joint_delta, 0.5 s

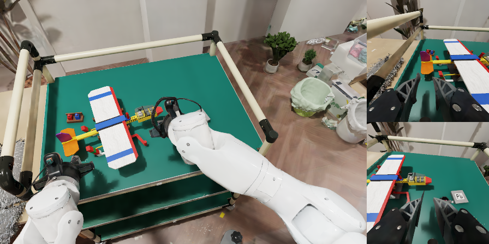R joints -39 -69 37 -86 87 45 -57, 619 -51 156, 71 10 -70, 15 -99 1, 29. L joints 75 -57 -68 -105 -64 41 50, 557 261 129, 81 14 -57, 17 -99 -1, 29. Camera 183 14 767, 56 -15 -82, -24 -97 1

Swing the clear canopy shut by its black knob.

done
